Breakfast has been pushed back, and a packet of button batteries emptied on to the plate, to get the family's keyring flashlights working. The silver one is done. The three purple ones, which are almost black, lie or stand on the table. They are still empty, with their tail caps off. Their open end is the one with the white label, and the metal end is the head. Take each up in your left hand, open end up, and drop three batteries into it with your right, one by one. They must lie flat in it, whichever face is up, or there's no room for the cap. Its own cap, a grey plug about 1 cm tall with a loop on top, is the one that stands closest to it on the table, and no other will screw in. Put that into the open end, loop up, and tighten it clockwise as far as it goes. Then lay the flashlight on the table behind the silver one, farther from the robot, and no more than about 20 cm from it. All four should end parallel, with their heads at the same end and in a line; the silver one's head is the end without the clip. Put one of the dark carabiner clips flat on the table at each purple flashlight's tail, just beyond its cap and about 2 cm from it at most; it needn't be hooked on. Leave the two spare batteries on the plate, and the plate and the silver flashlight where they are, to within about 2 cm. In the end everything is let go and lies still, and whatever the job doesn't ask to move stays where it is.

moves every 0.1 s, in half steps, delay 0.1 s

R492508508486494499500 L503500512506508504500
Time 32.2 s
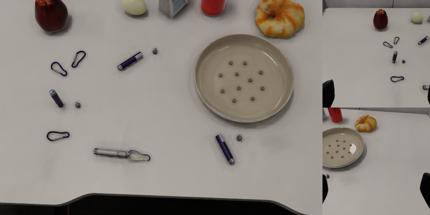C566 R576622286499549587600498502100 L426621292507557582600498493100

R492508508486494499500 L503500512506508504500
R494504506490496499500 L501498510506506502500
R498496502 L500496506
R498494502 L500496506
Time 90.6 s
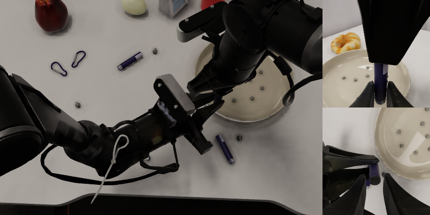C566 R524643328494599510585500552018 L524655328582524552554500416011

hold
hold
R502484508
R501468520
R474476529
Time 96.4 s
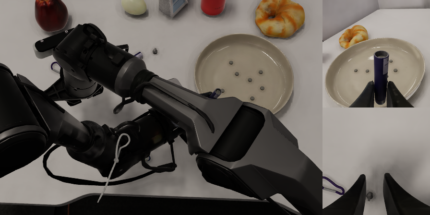C566 R457670336477596515586513550018 L522660330577531556553519417011

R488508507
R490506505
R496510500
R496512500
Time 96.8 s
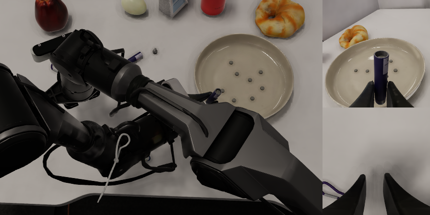C566 R455671336476596515586514550018 L522660330577531556553519417011

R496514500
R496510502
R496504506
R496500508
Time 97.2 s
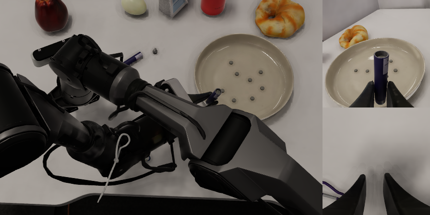C566 R455674335477596514586513550018 L522660330577531556553519417011

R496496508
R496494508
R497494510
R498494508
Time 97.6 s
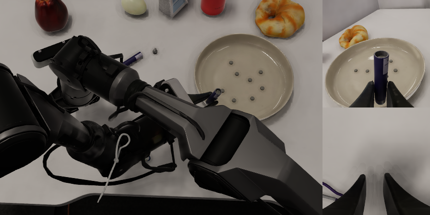C566 R455674335477596515586513550018 L522660330577531556553519417011

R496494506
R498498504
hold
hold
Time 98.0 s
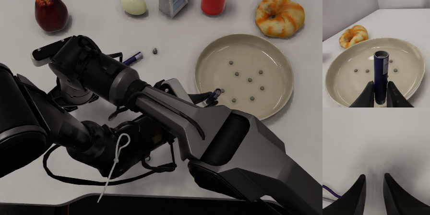C566 R455674336477596516586513550018 L522660330577531556553519417011

R500498500500500500540
R500498500500500500540
R502498500500500500540
R500498500500500500529
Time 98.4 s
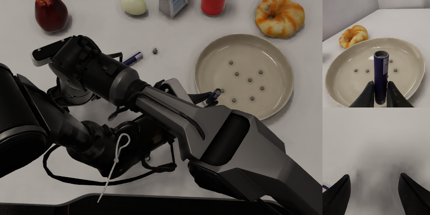C566 R455674336476596516586513550057 L522660330577531556553519417011

R500500500500500500516
R502498500500500500505
hold
hold
